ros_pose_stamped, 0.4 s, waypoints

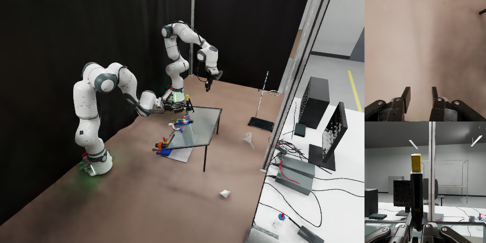R 411 -34 350, 98 18 7, 18 -98 0, 16. L 376 407 282, -5 1 -100, 4 -100 -1, 36. Camera 954 -1103 1122, -39 70 -60, 88 48 0
right_pose: {position: {x: 0.4113, y: -0.0339, z: 0.3496}, orientation: {x: -0.678, y: -0.062, z: -0.730, w: 0.067}}
right_gripper: {position: 0.0164}
left_pose: {position: {x: 0.3756, y: 0.4070, z: 0.2818}, orientation: {x: -0.999, y: -0.020, z: 0.025, w: 0.004}}
left_gripper: {position: 0.0361}

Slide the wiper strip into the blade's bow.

right_pose: {position: {x: 0.4129, y: -0.0343, z: 0.3419}, orientation: {x: -0.679, y: -0.063, z: -0.728, w: 0.066}}
right_gripper: {position: 0.0000}
left_pose: {position: {x: 0.3748, y: 0.4068, z: 0.2823}, orientation: {x: -1.000, y: -0.017, z: 0.026, w: 0.001}}
left_gripper: {position: 0.0355}
